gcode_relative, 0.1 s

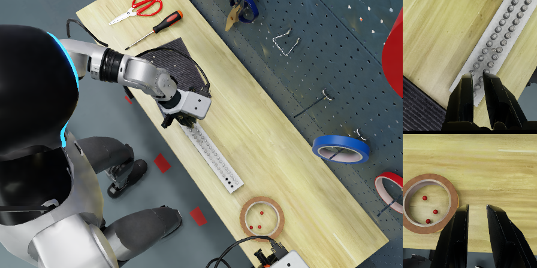R 264 -324 102, 70 7 -71, 10 -99 -1, 17. L 266 43 50, 23 -44 -87, -81 -58 8, 11. Camera 144 -193 873, 15 23 -96, 85 -53 0

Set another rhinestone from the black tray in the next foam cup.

T1 G91 G1 X0.0 Y0.0 Z0.0 A0.0 B0.0 C0.0 S16.6
T2 G91 G1 X0.1 Y24.9 Z-0.1 A3.2 B1.0 C1.7 S10.1
